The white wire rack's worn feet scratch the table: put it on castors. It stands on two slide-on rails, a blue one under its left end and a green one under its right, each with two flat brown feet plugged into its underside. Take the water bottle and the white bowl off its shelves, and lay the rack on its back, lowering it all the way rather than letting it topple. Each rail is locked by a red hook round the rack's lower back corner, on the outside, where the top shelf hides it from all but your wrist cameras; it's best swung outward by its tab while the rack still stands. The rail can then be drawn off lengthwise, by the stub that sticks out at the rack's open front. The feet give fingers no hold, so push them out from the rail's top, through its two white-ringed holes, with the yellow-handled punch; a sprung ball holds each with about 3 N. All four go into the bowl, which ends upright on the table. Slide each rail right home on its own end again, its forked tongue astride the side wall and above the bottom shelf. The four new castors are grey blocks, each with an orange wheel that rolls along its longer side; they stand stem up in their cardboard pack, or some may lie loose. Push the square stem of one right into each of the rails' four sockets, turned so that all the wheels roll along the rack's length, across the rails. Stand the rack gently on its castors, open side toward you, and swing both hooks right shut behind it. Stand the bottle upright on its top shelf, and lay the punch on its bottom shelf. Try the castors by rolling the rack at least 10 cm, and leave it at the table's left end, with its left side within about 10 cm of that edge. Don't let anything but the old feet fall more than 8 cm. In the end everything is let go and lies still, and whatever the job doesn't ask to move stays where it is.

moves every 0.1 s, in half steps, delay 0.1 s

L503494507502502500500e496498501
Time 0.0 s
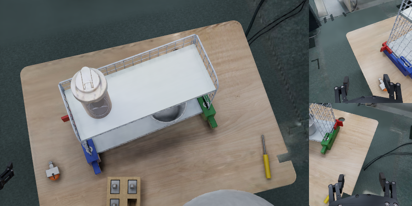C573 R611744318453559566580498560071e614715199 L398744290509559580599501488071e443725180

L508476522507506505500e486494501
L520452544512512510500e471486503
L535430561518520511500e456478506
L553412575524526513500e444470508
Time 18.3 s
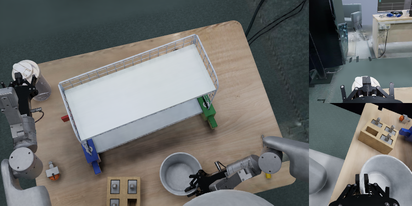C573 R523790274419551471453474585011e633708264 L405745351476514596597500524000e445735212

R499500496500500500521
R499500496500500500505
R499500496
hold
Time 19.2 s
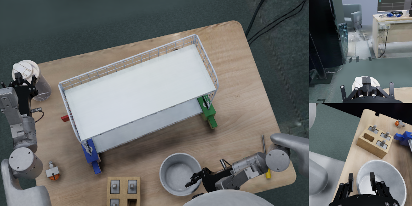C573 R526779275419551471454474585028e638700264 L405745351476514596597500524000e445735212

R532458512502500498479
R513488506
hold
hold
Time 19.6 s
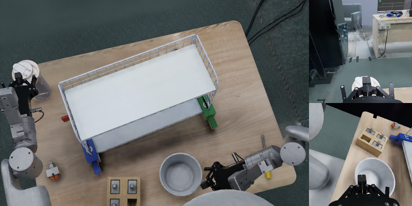C573 R531771277419551471453474584000e642691263 L405745351476514596597500524000e444735212

hold
R506500511498504500500 L505508497498504500500
R510502522496506497500 L509518496494506499500
R515504527497508495500 L509524494492506499500
R515502529496508497500 L511522494492506499500
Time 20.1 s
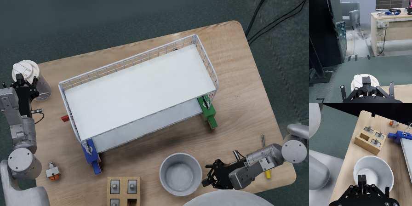C573 R532771279419552473456476586000e643691263 L406746351478517596598501522000e444735211

R515502529496508497500 L511522494492506499500
R512502525498506498500 L511516496494506499500
R510502524498506498500 L511516496494506499500
R511504526497508495500 L511520494492506499500
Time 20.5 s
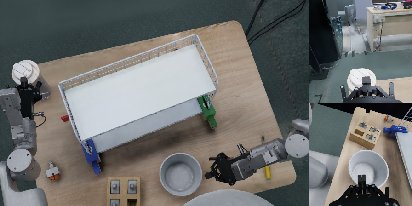C573 R535771284418552476460478589000e643690264 L408750350482521596598501518000e442734210

R515504529497510495500 L514522492492506499500
R515502529496508497500 L513522494492506499500
R515504531496508497500 L513522494492508497500
R508502522498506498500 L509514496494506497500
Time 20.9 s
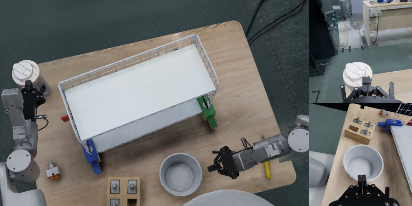C573 R537772289418553479465482592000e643689264 L410754349487527595599500514000e441734209

R509502520498506498500 L507514495494504499500
R509502526496508497500 L511518496492506499500
R513502531497508495500 L513520494492508499500
R513502531496508497500 L511520496492508499500
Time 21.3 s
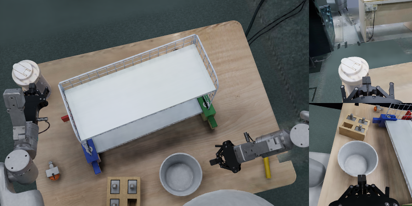C573 R539772294418554482469485594000e643689264 L412758348491532594600500510000e440733209

R513502531496510497500 L511520496492508499500
R511504530496510497500 L511518496490508498500
R511502530496508497500 L513520494490508498500
R511502530497508495500 L513518496490508498500
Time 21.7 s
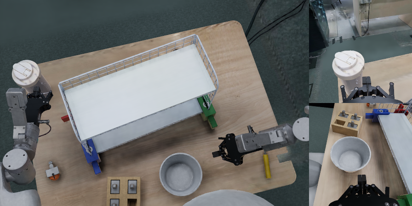C573 R541773299418555486475488596000e643689264 L414762347497538592600499504000e438732209

R509502530496508497500 L511520494490510498500
R507500528496508497500 L509514496492508499500
R507502530496508497500 L509518496490508498500
R505500529496508497500 L513518496488510498500
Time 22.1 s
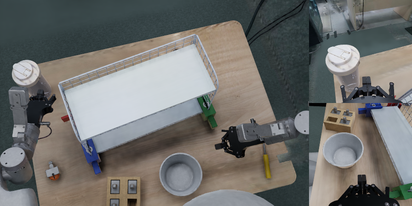C573 R543773304419557489480491598000e643689265 L416765346502543590600498499000e435731210

R506502532496508497500 L511518496488510498500
R507502530496508497500 L511518496490510498500
R505502527498508498500 L511516496492508499500
R504500525498508500500 L509516496490508498500
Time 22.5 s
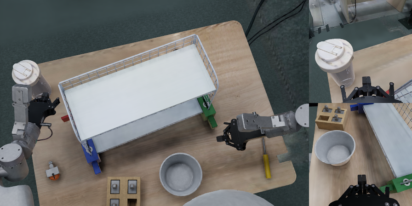C573 R545774311419559492486494599000e642690266 L419770345509551585600496492000e432729212

R503502529496508499500 L511518496488510498500
R504502531496508497500 L511516496488510498500
R504500533496508497500 L511516496488510498500
R504500525498508498500 L509514498490508498500
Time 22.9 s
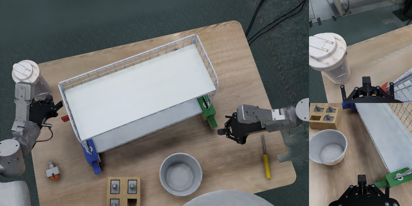C573 R546774316420560495492497600000e641691267 L421773343516558580599493485000e430727214

R502502525498508500500 L507514497490508498500
R501502527496508499500 L511518496488512498500
R502502531496508497500 L509518496486512499500
R502500533496508497500 L509516496486510499500
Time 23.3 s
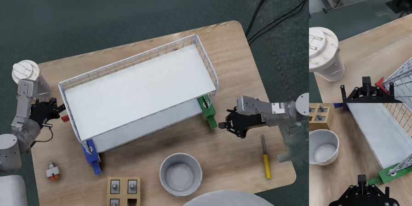C573 R547775321421561499498499600000e641692267 L423777342523564574597490479000e427725218

R502500525498506500500 L506510499490508498500
R500500524498506500500 L507512497490510498500
R499502526496506497500 L509516496488512498500
R498500532496508497500 L509518496486512497500
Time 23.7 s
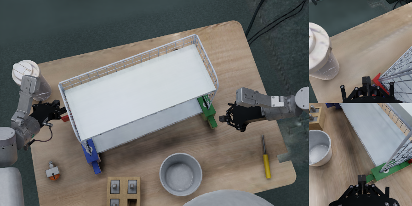C573 R548775326422563501502502600000e640693269 L425780342529569566595486473000e425723222

R500500533496508499500 L509518498486512499500
R500500522 L504510499490508500500
R498502522498506500500
R497502528496508497500
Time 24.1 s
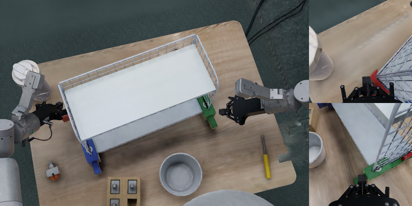C573 R548775332423564503507504600000e638695270 L427783341534574558593483468000e423720227

R498502532496508497500
R496500534498508500500
R496500522
R496500522498504500500
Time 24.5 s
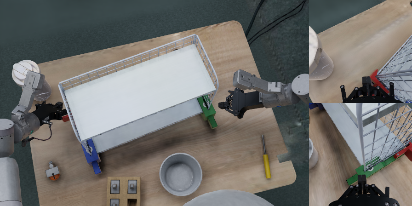C573 R548776337424565506512506599000e636697272 L427783341534574558593483468000e423720227

R497502526496506497500
R494500531498508498500
R494500531498508500500
R496500522
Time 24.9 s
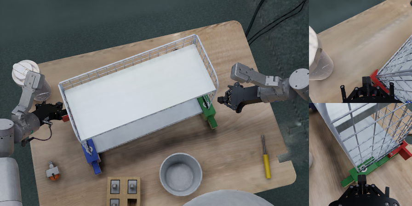C573 R548777342426566508517508598000e634699274 L427783341534574558593483468000e423720227

R496500522498504500500
R495502526496504499500
R492502531496506499500
R492502531498506498500
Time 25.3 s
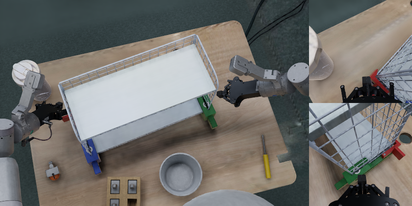C573 R547777347426567509521510597000e632700276 L427783341534574558593483468000e423720227

R493500517
R492502519498504500500
R493504525496506499500
R491502529498506500500
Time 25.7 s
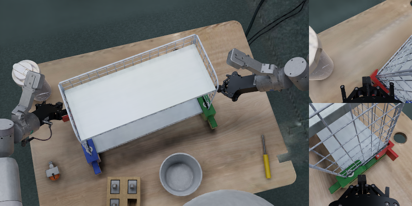C573 R547778352428568511525511596000e629702278 L427783341534574558593483468000e423720227

R491504529498506498500
R491504529496506497500
R488504530498506498500
R489504528498504500500
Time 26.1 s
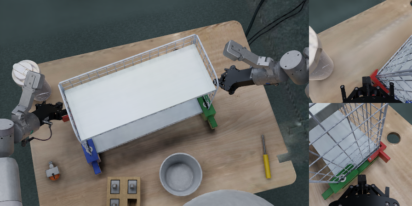C573 R545778357429569513529512595000e626703281 L427783341534574558593483468000e423720227

R489504528498504500500
R487504528496506497500
R485502528496506497500
R485502528
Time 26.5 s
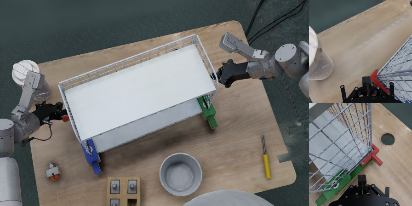C573 R543779363431571514533514593000e621705285 L427783341534574558593483468000e423720227

R487504528498504500500
R485504528498506500500
R483504527498506500500
R483504527498504498500
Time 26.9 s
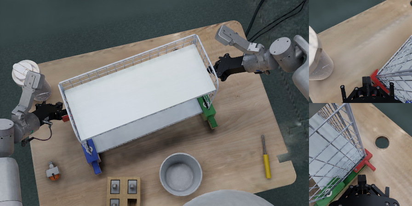C573 R541780368432571516537515592000e617706288 L427783341534574558593483468000e423720227

R483504525498504498500
R487502516
R489504514498502500500
R489504516
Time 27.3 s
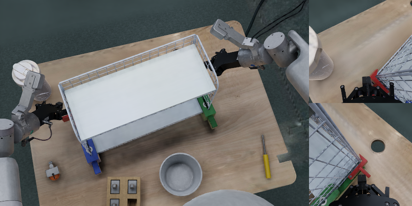C573 R539781373433572517539515591000e612707291 L427783341534574558593483468000e423720227

R485502518498502500500
R487502516
R487502514498502500500
R489502514498504500500
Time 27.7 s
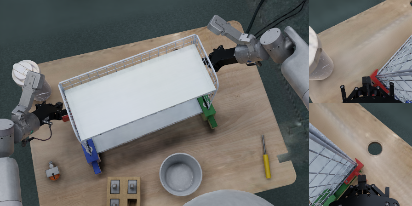C573 R537781376434573517541516590000e608707294 L427783341534574558593483468000e423720227

R490502510
R492502509
R492502509
R490502508500502498500
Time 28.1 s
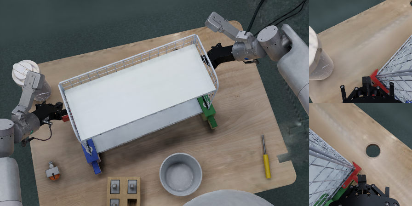C573 R536782378434573518543517589000e605707295 L427783341534574558593483468000e423720227

R490502508
R491502506
R493502507
R493502507498500500500
